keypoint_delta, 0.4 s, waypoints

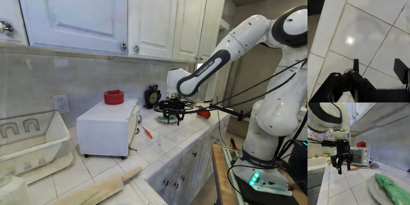R 149 365 716, 9 99 4, -93 7 35, 60. Camera 448, 2 30 95, 100 -6 0

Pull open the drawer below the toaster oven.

R487505353501498559493502474
